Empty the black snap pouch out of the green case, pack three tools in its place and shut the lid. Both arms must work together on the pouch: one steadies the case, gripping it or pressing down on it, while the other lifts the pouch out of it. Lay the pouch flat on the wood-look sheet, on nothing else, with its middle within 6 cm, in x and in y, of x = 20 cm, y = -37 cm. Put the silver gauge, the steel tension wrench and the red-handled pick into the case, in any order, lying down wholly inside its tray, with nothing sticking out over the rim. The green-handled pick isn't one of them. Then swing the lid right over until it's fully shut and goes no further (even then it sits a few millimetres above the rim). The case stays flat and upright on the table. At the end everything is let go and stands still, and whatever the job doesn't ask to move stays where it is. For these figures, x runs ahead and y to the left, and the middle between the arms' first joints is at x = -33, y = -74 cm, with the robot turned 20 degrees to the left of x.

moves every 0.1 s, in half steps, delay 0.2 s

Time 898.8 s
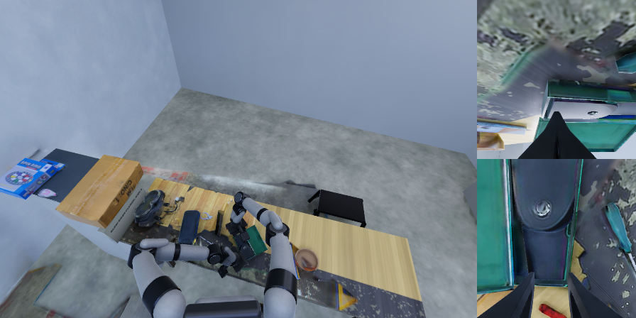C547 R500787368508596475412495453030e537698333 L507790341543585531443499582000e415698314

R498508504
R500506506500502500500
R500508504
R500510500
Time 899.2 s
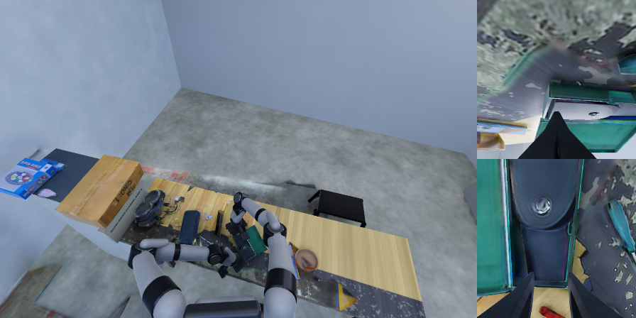C547 R499789369507596475412494453030e536699333 L507790340543585530443500582000e415698314

R500512498
R500510500
R502510502e488496499
R502508500e488492499
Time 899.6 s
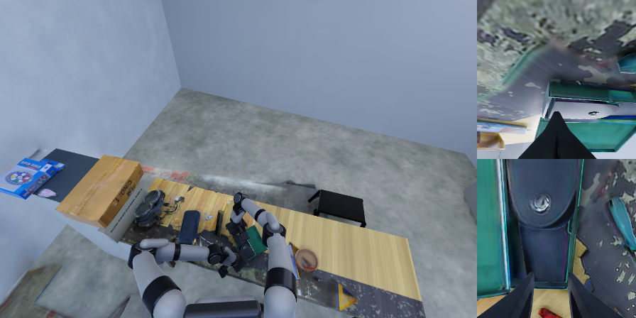C547 R499790369507596474412494454030e535700333 L507790340543585531443500582000e415698314

R504506502
R502498508
R504500508
R504500506
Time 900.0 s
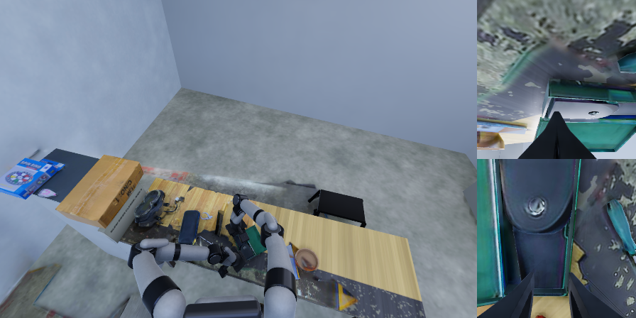C547 R498791367506596473412492453030e533700333 L507790340543585531443500582000e415698314

R504502506
R504502506
R504502506
R504502504
R504502504
R502502504
R502500506
R502502504
R502502504
R502502504
R502504506 L500504500
R502506506 L502508498
R504508504 L502510496
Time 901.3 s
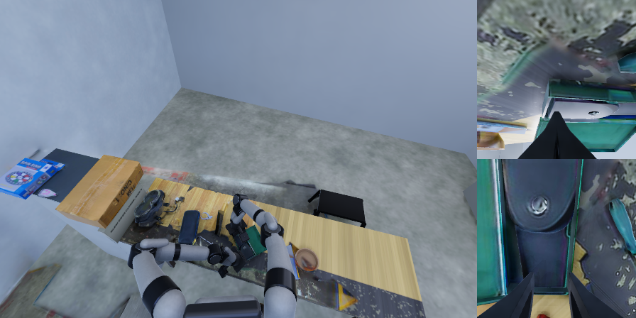C547 R499792368507596473412493453030e533700333 L507790341543585531443500582000e415699314

R500506502 L500506496
R500508504 L498508498
R502508506 L498510498
R502508502 L500510498
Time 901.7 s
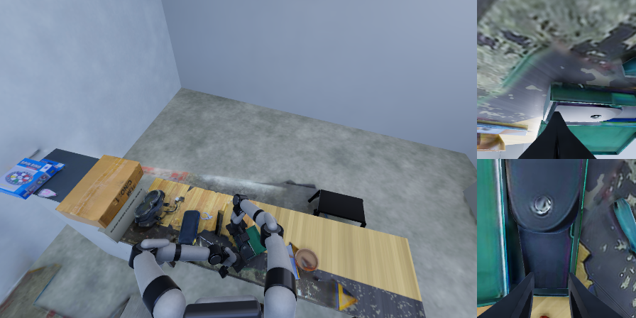C547 R499792368507596474412494453030e533701333 L507791340544585531443500582000e415700315

R502510502e488494499 L500510496
R502512504e486494499 L498510498
R504510504 L498510496
R504508506 L498510494
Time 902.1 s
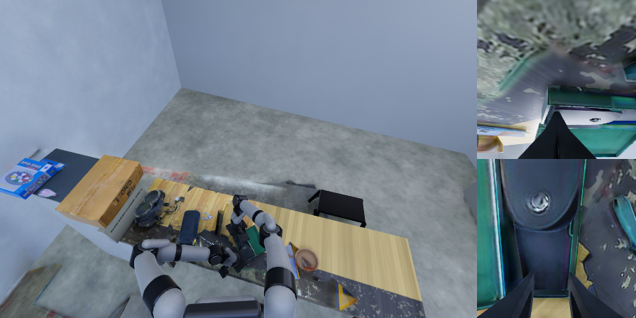C547 R499794368506596473412492454030e532701333 L507793341544584531442500582000e415701315

R504512506 L498512494
R506512506 L496512492
R506510502 L496510490
R506508502e496496498 L496508490
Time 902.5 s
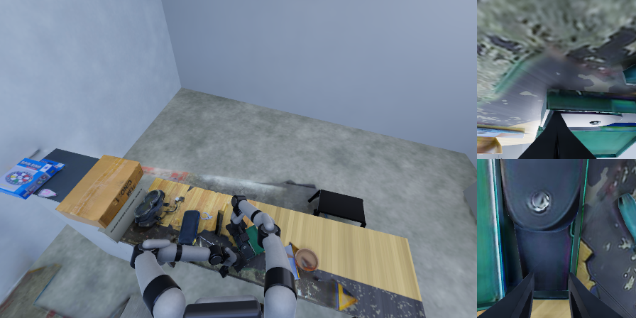C547 R499795369507596474412493453030e530701333 L508794342544584532442499582000e416701315

R504508502 L496506492
R504506502 L496506490
R504506502 L496506492
R504506502 L496506492
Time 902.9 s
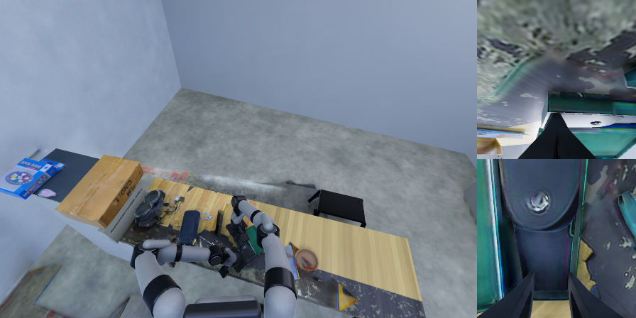C547 R499795369506596473412493454030e530701333 L508794341544584532442499582000e416701315

R504506502 L496506492
R504506502 L498506492
R504506504 L498506492
R504506502 L496506492
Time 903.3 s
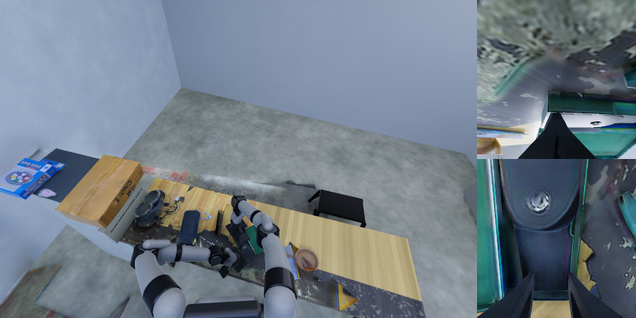C547 R499795369506596473412493454030e529701333 L508794341544584532442499582000e416701315

R504506502 L496506492
R506506502 L496506492
R504506502 L496506492
R504506504502500500508 L496506492
R504506504502500500508 L496504494
R506508502502500498505 L496504494
R506508502 L496504496
R504500502509502488500 L498504494
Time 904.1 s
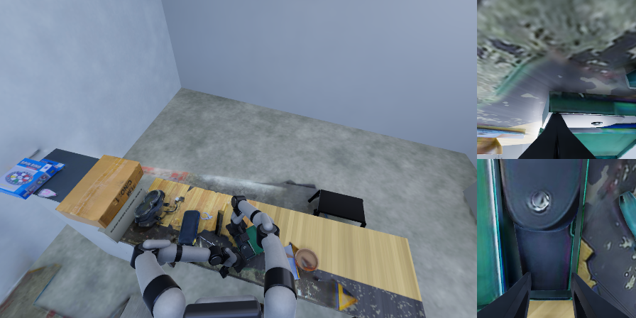C547 R499795369506596473412493454036e529700333 L508794341544584532442499582000e416702315

R506496502513502477500 L496504496
R508496504515500471500e468470493 L496504496
R500496506515498473500 L496504496
R500496510511498484500 L496504496
